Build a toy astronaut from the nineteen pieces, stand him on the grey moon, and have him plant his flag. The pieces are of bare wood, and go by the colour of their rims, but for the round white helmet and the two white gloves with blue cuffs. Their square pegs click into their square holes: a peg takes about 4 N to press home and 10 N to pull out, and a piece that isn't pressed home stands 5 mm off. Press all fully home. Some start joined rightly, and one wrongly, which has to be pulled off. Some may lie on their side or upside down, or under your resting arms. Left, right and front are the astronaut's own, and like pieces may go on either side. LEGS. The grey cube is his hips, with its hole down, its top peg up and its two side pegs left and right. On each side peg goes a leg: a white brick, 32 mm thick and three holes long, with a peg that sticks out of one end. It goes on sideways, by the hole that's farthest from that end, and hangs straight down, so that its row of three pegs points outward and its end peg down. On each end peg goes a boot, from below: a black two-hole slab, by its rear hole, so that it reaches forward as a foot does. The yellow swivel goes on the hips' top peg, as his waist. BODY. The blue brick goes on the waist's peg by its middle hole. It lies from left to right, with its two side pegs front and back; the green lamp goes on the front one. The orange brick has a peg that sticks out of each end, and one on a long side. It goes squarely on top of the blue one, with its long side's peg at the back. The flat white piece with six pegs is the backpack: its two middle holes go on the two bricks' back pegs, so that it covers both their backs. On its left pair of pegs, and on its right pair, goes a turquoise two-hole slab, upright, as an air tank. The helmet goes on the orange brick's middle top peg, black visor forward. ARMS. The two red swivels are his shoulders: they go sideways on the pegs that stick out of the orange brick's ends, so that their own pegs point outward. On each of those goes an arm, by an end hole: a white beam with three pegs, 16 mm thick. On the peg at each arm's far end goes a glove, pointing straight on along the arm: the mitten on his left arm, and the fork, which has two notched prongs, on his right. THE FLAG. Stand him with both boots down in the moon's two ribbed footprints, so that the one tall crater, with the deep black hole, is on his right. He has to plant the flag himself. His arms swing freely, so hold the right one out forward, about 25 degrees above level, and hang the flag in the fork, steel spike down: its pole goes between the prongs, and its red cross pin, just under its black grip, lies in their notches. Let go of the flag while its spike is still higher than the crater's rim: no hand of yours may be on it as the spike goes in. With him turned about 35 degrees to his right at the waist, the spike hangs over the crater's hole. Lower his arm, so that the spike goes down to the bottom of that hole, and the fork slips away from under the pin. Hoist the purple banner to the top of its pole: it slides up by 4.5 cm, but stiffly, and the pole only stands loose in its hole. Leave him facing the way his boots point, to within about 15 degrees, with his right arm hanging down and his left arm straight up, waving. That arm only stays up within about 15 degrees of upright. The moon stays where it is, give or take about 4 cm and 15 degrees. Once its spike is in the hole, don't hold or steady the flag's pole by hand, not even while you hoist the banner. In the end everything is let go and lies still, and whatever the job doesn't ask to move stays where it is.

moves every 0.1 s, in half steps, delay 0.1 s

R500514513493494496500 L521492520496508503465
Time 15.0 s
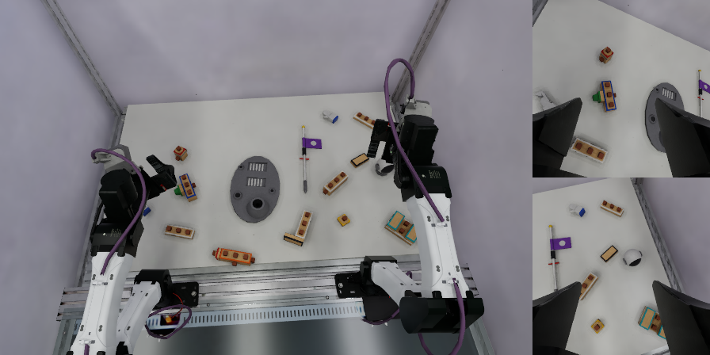C560 R586671375524547585597496475095 L424681362495532595592465517094

R499526529486486493500 L543484538492518507465
R497538541478480491500 L563474557490526511475
R499524533484484492500 L546460546497520510500
R500516534487482491500 L547454544503518508500
R500502534491478491500 L551452540505518507500
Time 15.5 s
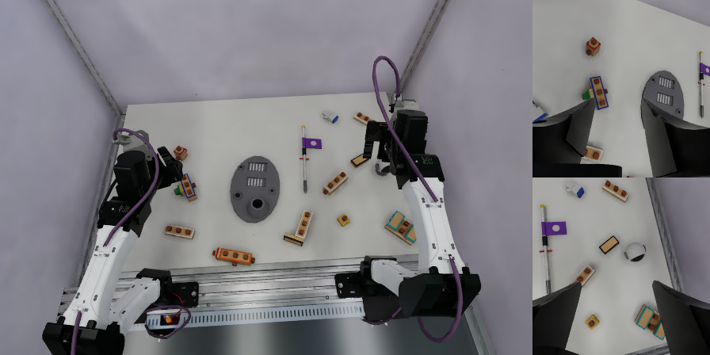C560 R585680379519558579598490483095 L432684370504542591595469510059

R502506544489476490500 L570450552503524508500
R501502537493480492500 L554458544503518508500
R499508538493478492500 L552464543503516508500
R500508538493476492500 L556466540503516506500
R505514547490472493500 L572466548503520508500
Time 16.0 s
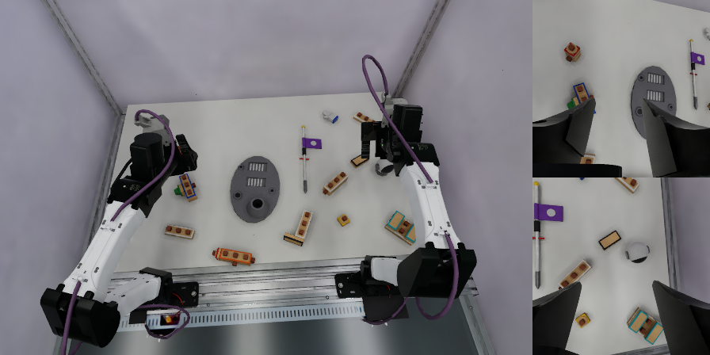C560 R586687384513566574599485495095 L444682378515546588596473498059

R503506542494478495500 L556470540503516506500
R503510542494476495500 L558474537503514506500
R501512541494472495500 L561474534503516506500
R502520548491470495500 L578474540503520506500
R504514540495476497500 L561476534503514506500
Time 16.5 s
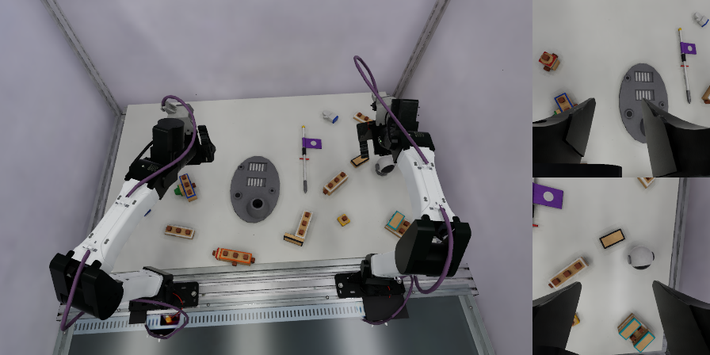C560 R586694390506573568598483509095 L455682384523550584596476488059

R503520538494474499500 L560484529503514506500
R503520538496474500500 L565484527503516506500
R506530546493470501500 L578484531505518507500
R504524540495476502500 L562484528505514507500
R503528538495474502500 L562490523503514506500
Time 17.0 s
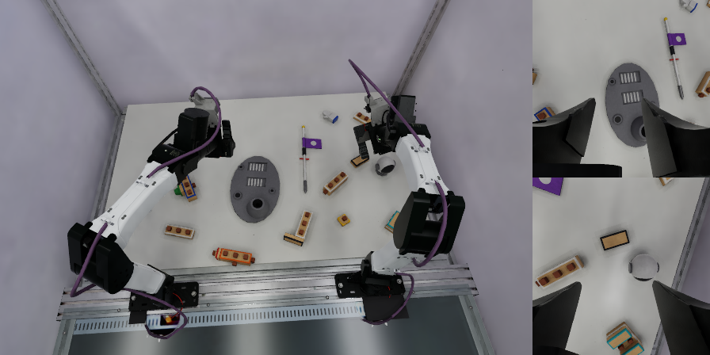C560 R587705396496581559596486526095 L471685389531554578595480476059

R504530536496474503500 L565490522506514505500
R507538542495472504500 L581490526506516505500
R506530537495478504500 L566490521504512505500
R507530535497478505500 L566492521506512505500
R503526533499478506500 L567490519506512505500
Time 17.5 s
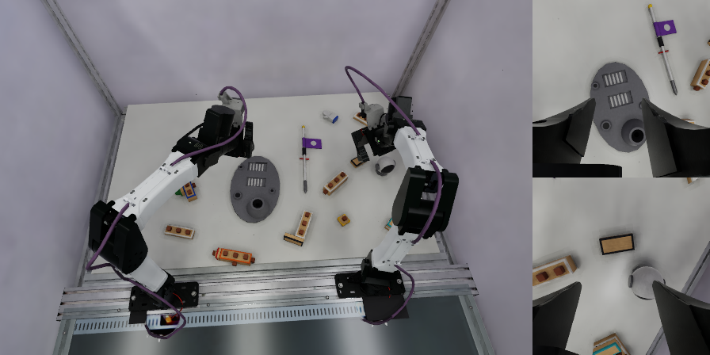C560 R589717400488586550592491538095 L484690392537558572593484466059

R505530534498476508500 L581494517506514505500
R505524530501482507500 L565494513504512505500
R505522525501484507500 L562504510504512505500
R504516522501486507500 L563504508504512505500
R505520525501488507500 L579504509506514505500
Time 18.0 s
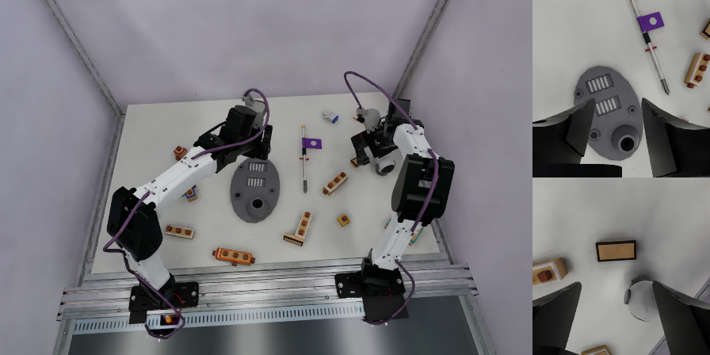C560 R590726403481588544588496547095 L497695393541561568590486458059

R506514523501490507500 L569498506507512504500
R502502517503492506500 L566504503506512505500
R500486518507494504500 L563504504506512505500
R499476520507496504500 L577506504507514504500
R499476520507496504500 L564504502505512503500
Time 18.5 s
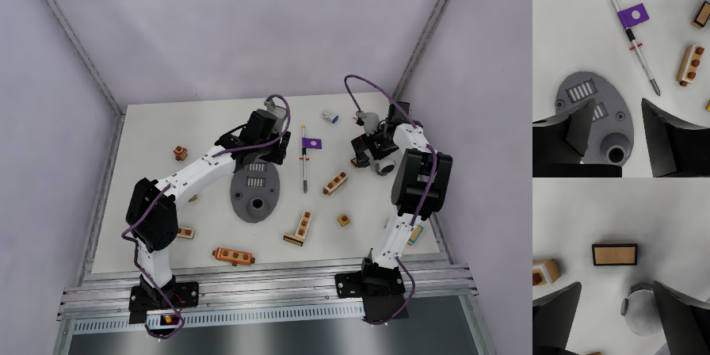C560 R591731404478589540587499550095 L510701392545564563586489449059

R499476520507496504500 L564510495504512505500
R499484511505498503500 L565510496505512503500
L577512495507514504500
R498502495 L564508495507512504500
R500502496 L564512490507512504500
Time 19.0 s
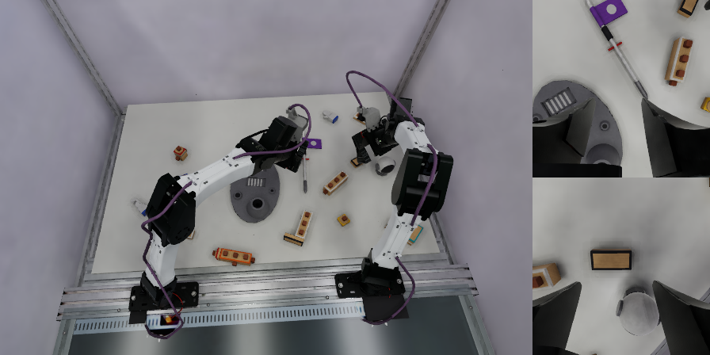C560 R591728407476587544586498551095 L523708389548567557581492441059

R500502496 L562512489507510504500
R500502496 L573514490507512504500
L561508491506510501500
L559516486505512503500
L557518482505512503500
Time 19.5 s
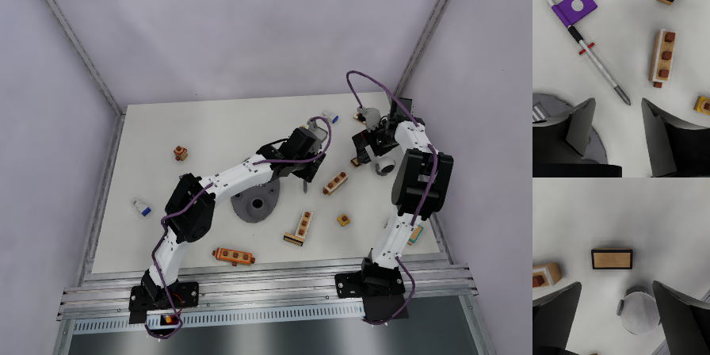C560 R591728406476587543586498551095 L534716384550569552575494434059

L569522479505514503500
L560514484506512501500
L556516479505510503500
L547510484506508501500
L547504488507508499500
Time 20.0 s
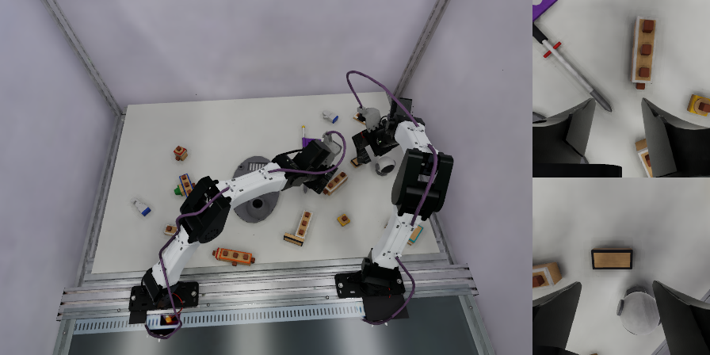C560 R591728406476587543586498551095 L543725379552572547570497428059

L542504488506508501500
L539502491507506499500
L534496495505504498500
L524490501505502498500
L522486509506500497500
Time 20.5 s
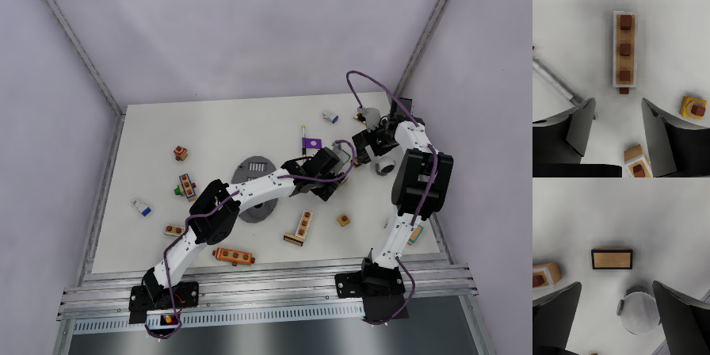C560 R591728406476587543586499551095 L549729375553573544566498425059

L520486513506500497500
L519492515506500497500
L520494517506500497500
L520494517505500498500
L519488516506498497500
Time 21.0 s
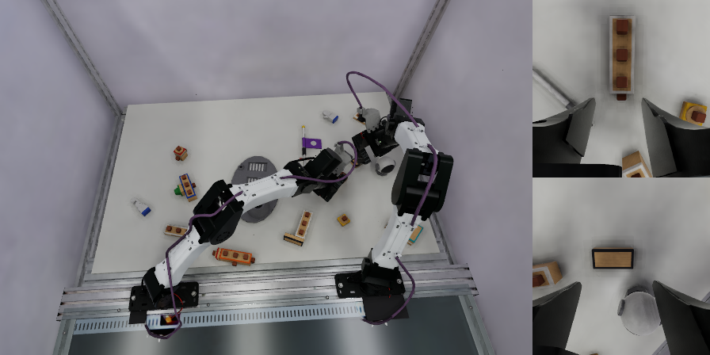C560 R591728406476587543586499551095 L551731376553573544566498425059

L515482515506498497500
L511480510506498497500
L511480510506498497500
L509480509506498497500
L509480509506498497500
L509482509
L508484506
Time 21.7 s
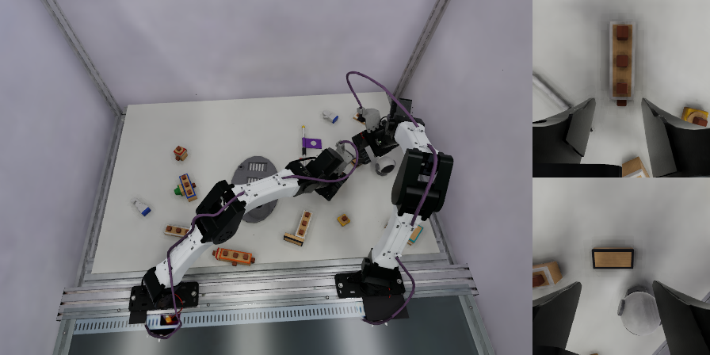C560 R591728406476587543586499551095 L552731377553572545566498425059

L507490504
hold
hold
hold
hold
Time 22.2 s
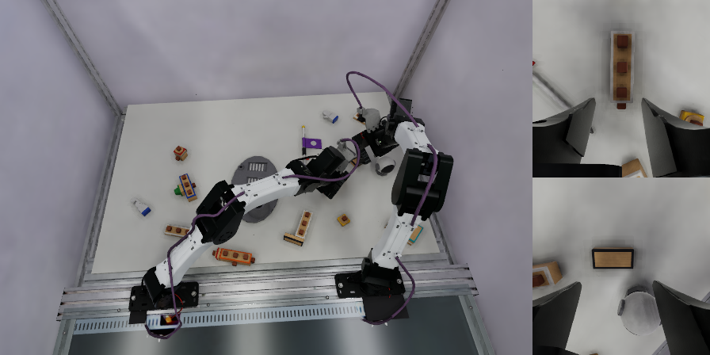C560 R591728406476587543586499551095 L553729378554570547567499425059

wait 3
L504512500
L511524501498502499500
L517534506
L522536509498502499500
L522524509
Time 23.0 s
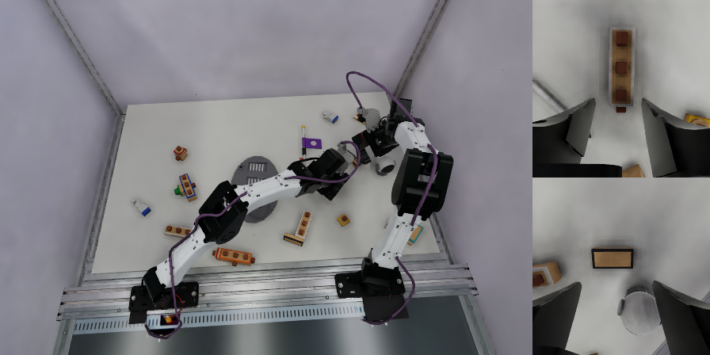C560 R591728406476587543586499551095 L554733378553571546567499425059

L521512511
L520504510
L518504509
L512508508
L506516505
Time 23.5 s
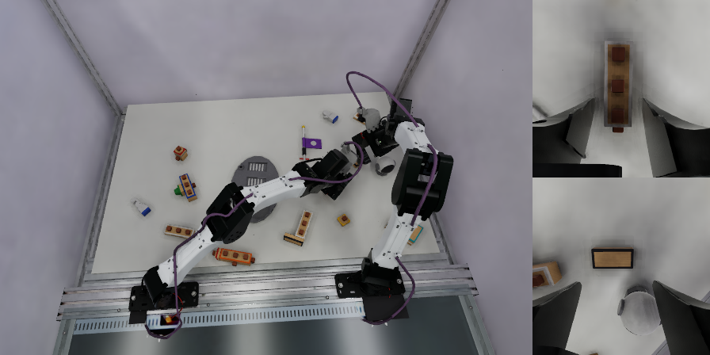C560 R591728406476587543586499551095 L558737381554570547566499425059

L503516504
L503514504
L501512503
L499508502
L496508500
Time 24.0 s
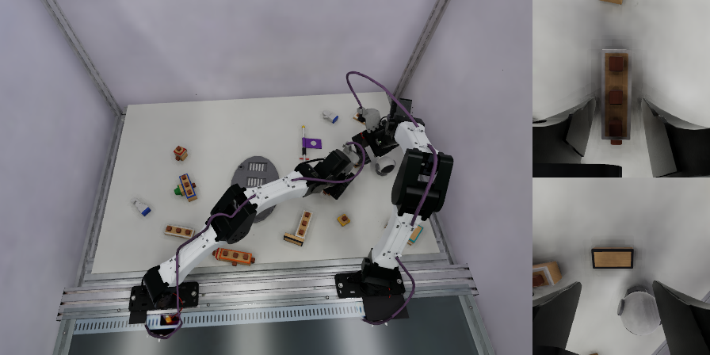C560 R591728406476587543586499551095 L560739382554569547566499425059

L494506499
L494504499
L494504499
L493504496
L495504497
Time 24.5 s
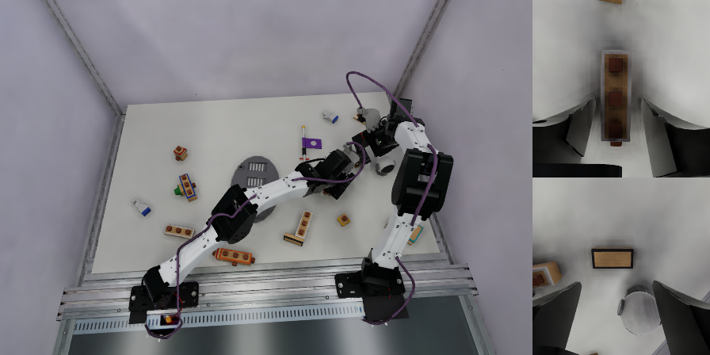C560 R591728406476587543586499551095 L560739382554570547566499425059

L497502496
hold
hold
hold
hold
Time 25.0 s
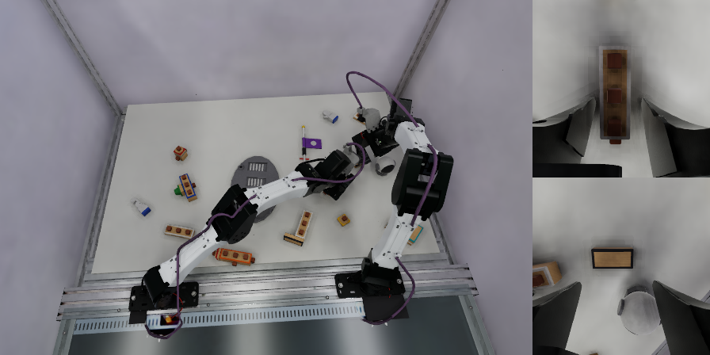C560 R591728406476587543586499551095 L560740382553571546566499425059

L499498502501500498460
L499498502501500498460
L499498502501500498460
L499498502501500498470
L499500502501500498469
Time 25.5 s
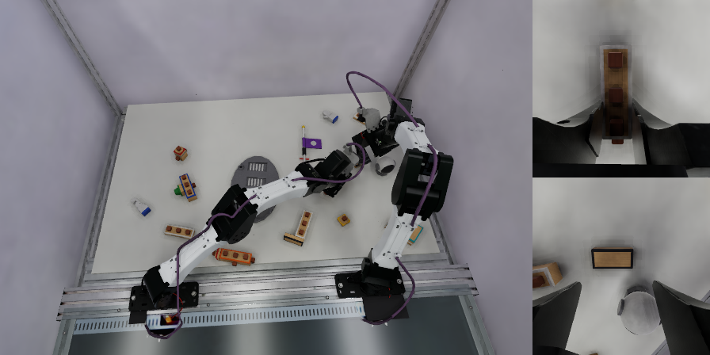C560 R591728406476587543586499551095 L560740381554571545566499425031

L499498502501500498469
hold
hold
hold
hold
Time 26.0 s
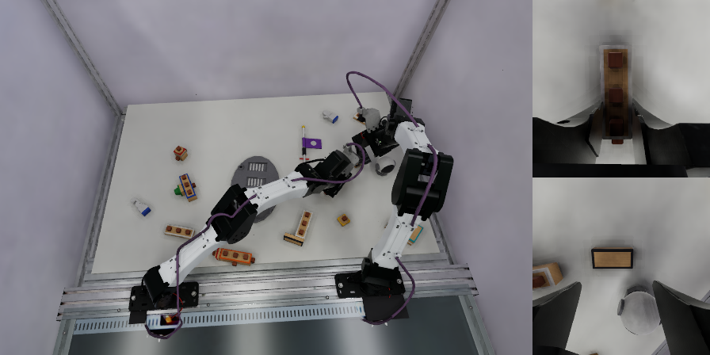C560 R591728406476587543586499551095 L560740382554570546566499424031

hold
R499500497 L493480496498500504490
R498500495 L487464491496500507490
R498500495 L494434495494496499490
L501406498493494492490
L482400513486482484490
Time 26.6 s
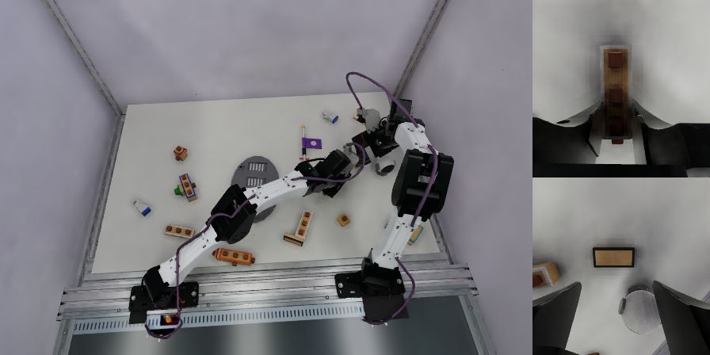C560 R591728405476587543586499551095 L559738381553572544565499424031

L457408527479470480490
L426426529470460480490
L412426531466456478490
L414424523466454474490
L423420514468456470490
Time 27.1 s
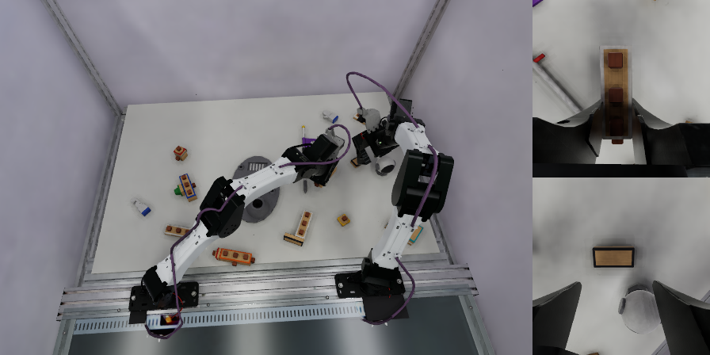C560 R591728405476587543586498551095 L548730386550575543577484439031

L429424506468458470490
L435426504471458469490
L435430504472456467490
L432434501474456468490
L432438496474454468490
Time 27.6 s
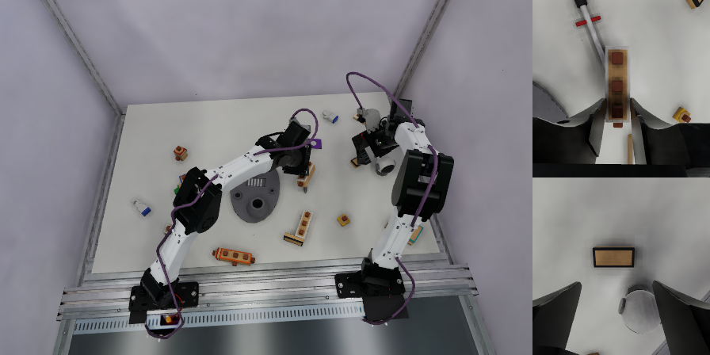C560 R591728405476587543586498551095 L530724387547579540587465466015

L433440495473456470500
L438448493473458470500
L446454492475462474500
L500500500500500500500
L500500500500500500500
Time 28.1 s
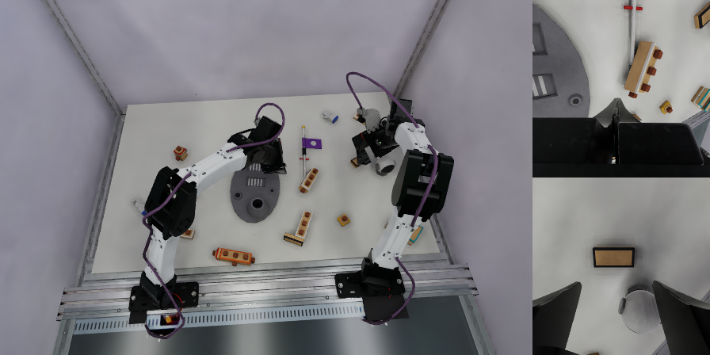C560 R591728405476587543586498551095 L514719386547580539587451496000

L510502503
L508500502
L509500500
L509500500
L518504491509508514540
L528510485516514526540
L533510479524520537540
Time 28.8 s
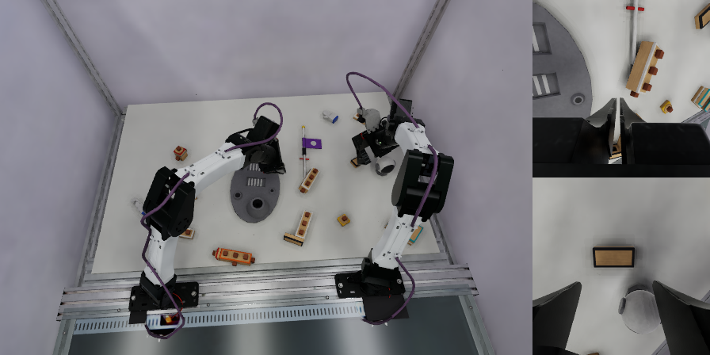C560 R591728405476587543586498551095 L514719385546580539588452493022

L537512476527524543523
L524514479528522546518
L510516485526518550509
L503512490527516548500
L505508491526516545500
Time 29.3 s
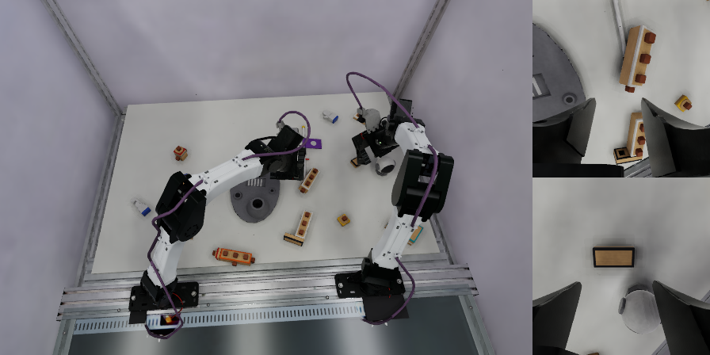C560 R591728405476587543586498551095 L523719379537581544592472473059

L506506488526516545500
L509502487527516543500
L512502486527516543500
L513502484527518543500
L517504489525516542500
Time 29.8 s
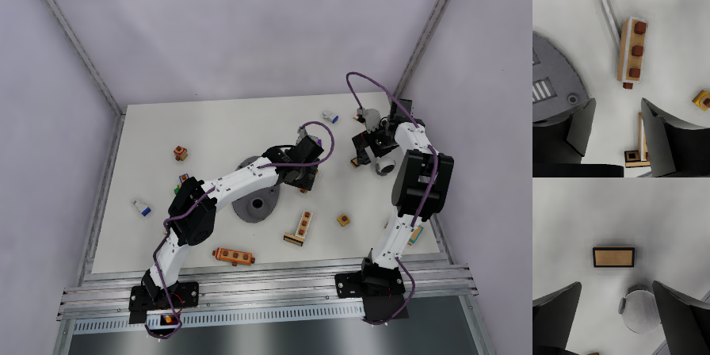C560 R591728405476587543586498551095 L526719376528581551591493460059

L521508490526516541500
L523516499523512534500
L521522502519510528500
L517520506515506523500
L513516509513502518500
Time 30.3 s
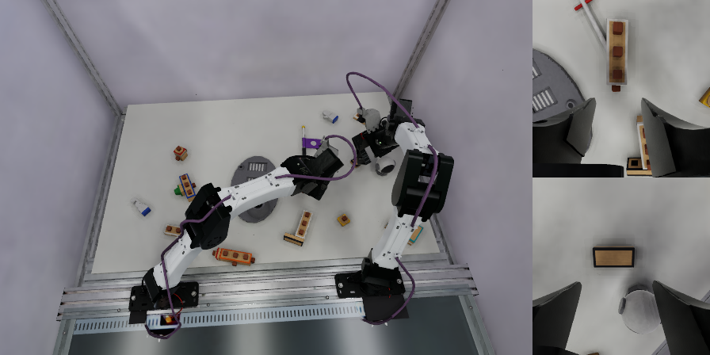C560 R591728405476587543586498551095 L534721372522578558585514449059

L510508507511500514500
L504508509508500511500
L499512511506498510500
L498516512506498510500
L499518515506496510500
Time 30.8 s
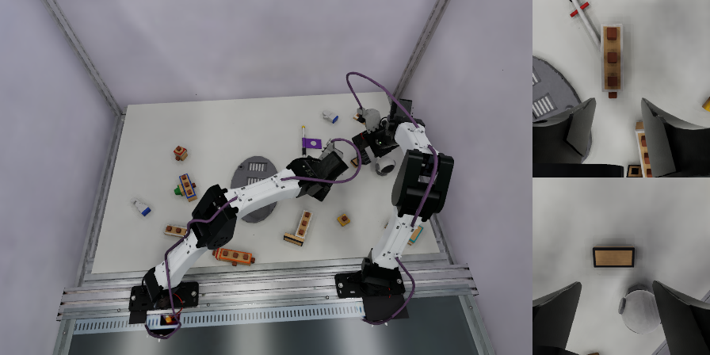C560 R591728405476587543586498551095 L536723373521578559583518447059

L498518517506496510500
L501510516505496507500
L498504512506496505500
L498498512506496505500
L497498510506496505500
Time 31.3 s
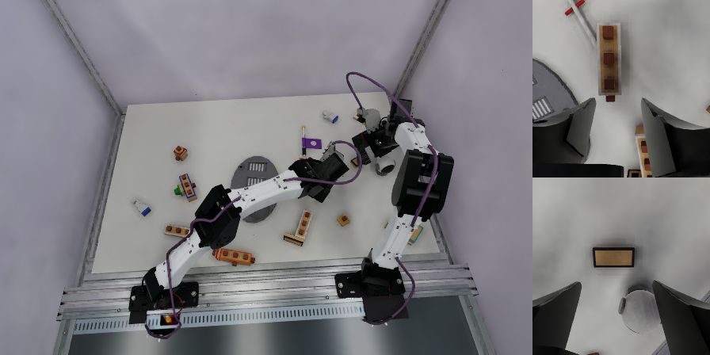C560 R591728405476587543586498551095 L536726374520578559582519447059

L497498510506496505500
L497498510506496505500
L495500509506496505500
L494504503503498506500
L493506501
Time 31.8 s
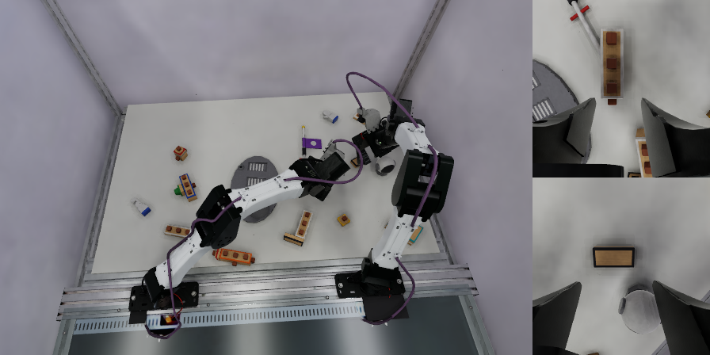C560 R591728405476587543586498551095 L537725375519577561583521449059

L496504500
hold
hold
hold
hold
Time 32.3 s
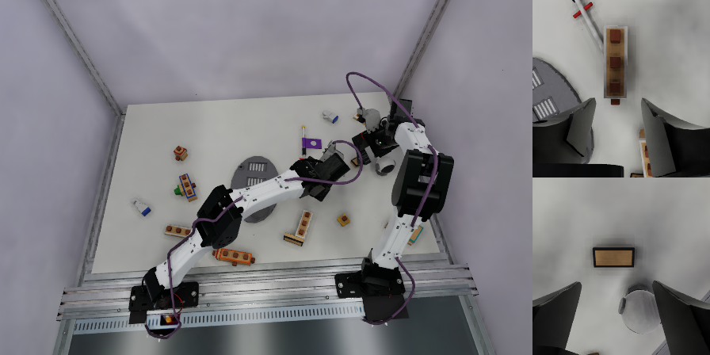C560 R591728405476587543586498551095 L536726375516577562583523449059

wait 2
R495512506504502502500 L502506510502500501500
R489522512506502501500 L502516519504502502500
R485536519506504501500 L503528529
R487536525506504501500 L503536533
R485530528506502501500 L503532533
R483536525 L505526534
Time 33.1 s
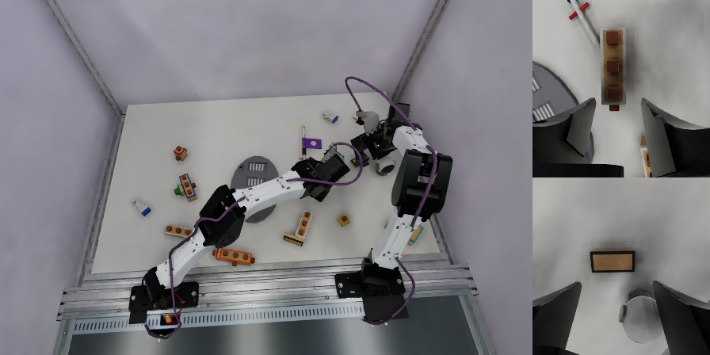C560 R590731406477586546587497550095 L536730377515577562581526448059

R485542517 L509514531505498496500
R485544512495502502500 L512510529505498496500
R486542511495502502500 L511510526503498495500
R486538511495500502500 L508512524
R488532510 L502512522
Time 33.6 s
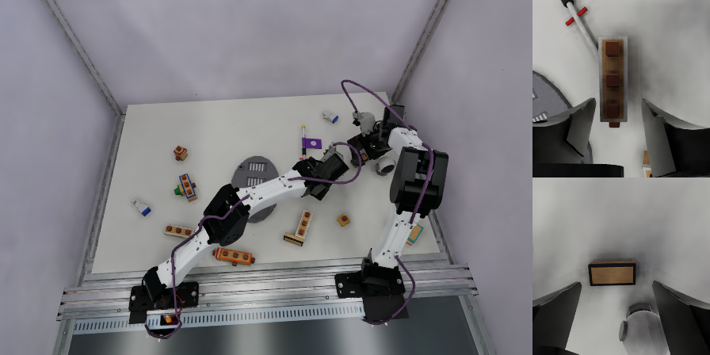C560 R588735409477585547587497550095 L536734380514577562581527448059

R490530511 L504510522
R488530510 L505510521
R489526508 L508506520
R490524506 L508504515
R491520504 L506500514503500495500
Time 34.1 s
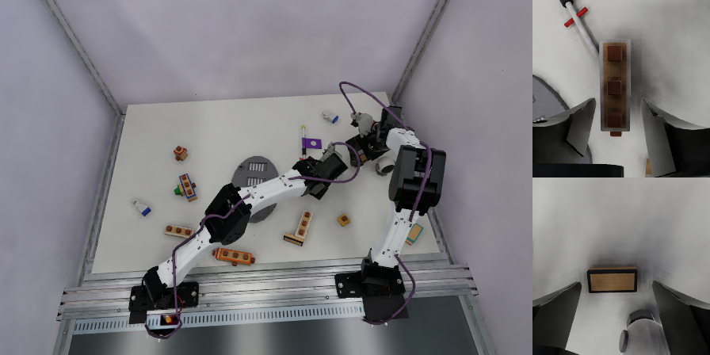C560 R588738410476585547586497550095 L536736382513577562581527448059

R492520503 L505498512503500495500
R492522503495502502500 L505498512
R493522501495502502500 L503500511
R493518501 L503500508
R495508502 L502502505
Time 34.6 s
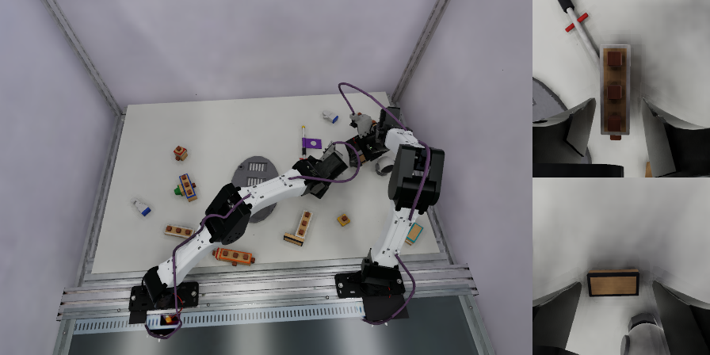C560 R587740410476586545587498550095 L537736383515576563582527449059

R498498504
R500494504 L499504497
R502494505 L497506496
R501496503 L497506496
R501496503 L497506496
R501496503 L497504496
R503496504 L497504496
R501496503 L499502497
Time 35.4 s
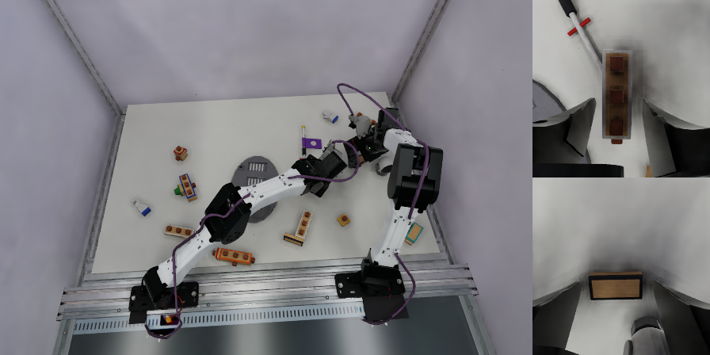C560 R587741410476586544587499549095 L537736384515576564582526449059

R501496503
R501496503
R501496503502498501460 L501500498498500499460
R501496503502498501460 L501498498498500499460
R501496503502498501460 L501498498500500500460
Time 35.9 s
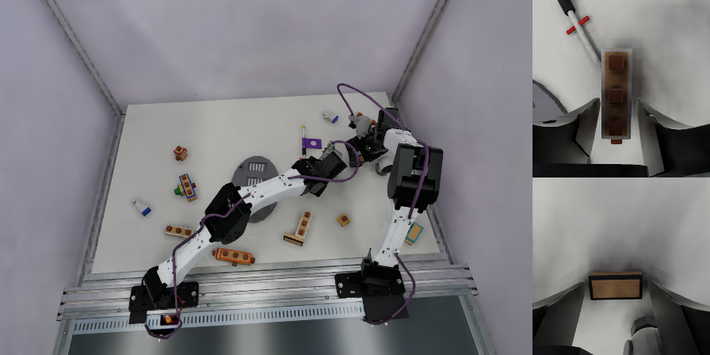C560 R587741410476586544587499549074 L537736384515576563582526449039

R501496503502500501460 L498498499500500500469
R501496503502500501460 L498498499500500500469
R501496503500500500460 L498498499500500500469
R501496503
R501496503
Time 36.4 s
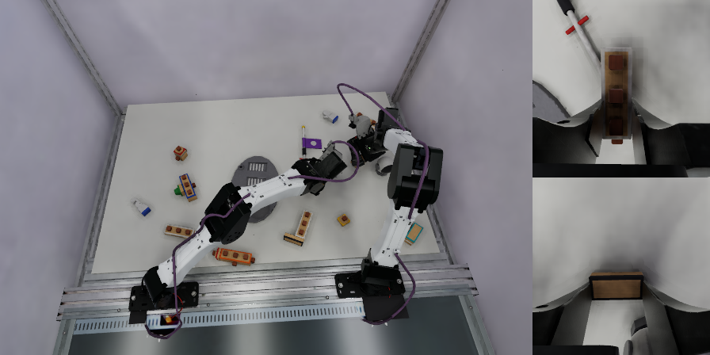C560 R587741410476586545587499549063 L537736384515576563582526449031

hold
R500502496
R500502496
R500502496
R500504496
R499502497
hold
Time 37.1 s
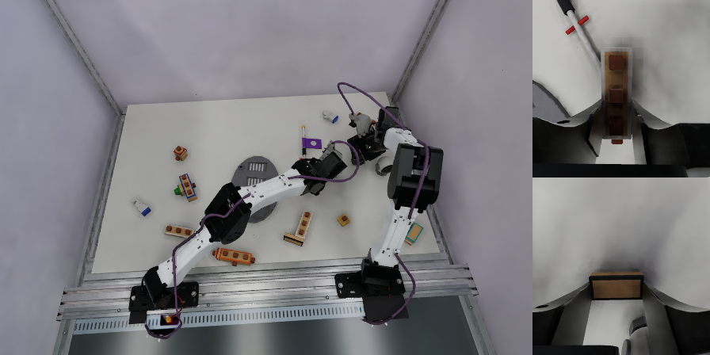C560 R587740410476586545587498549063 L537736384515576563582526449031

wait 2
R499504497
R499504497
R499494493497500501490 L492480494497500505490
R499484484493500501490 L485462490494500508490
R501456489496498498490 L504432497497500496490
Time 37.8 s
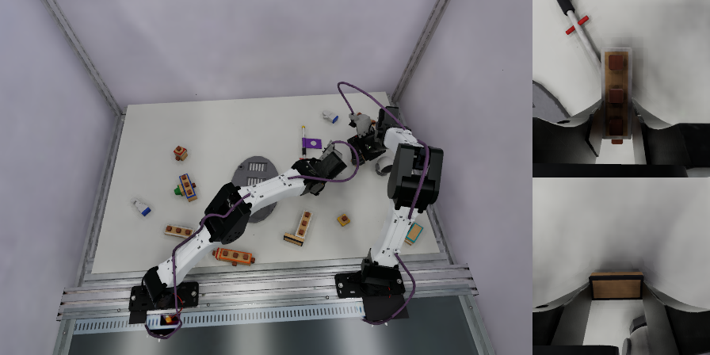C560 R587740410476586544587499549063 L536736384515577563582526448031

R504430497501496494490 L530408507502500483490
R508412511509494487490 L507418517501494476490
R511402517516492481490 L468442517494488477490
R510398519520492479490 L430472513488484480490
R496390525527490474490 L421460518487478473490
